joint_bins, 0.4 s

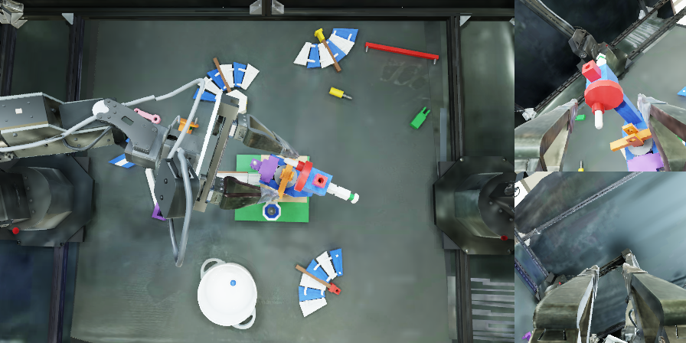R joints 49 -16 34 -122 47 61, -235 -86 388, -19 97 16, 45 -6 89, 20. L joints 18 -6 28 79 -34 -38, 37 -26 283, -26 -94 -22, -79 34 -51, 56. Camera 2 -4 694, 9 2 -100, 1 -100 -2

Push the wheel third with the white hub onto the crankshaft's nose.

128 128 128 128 128 128 88 130 126 130 130 127 127 236
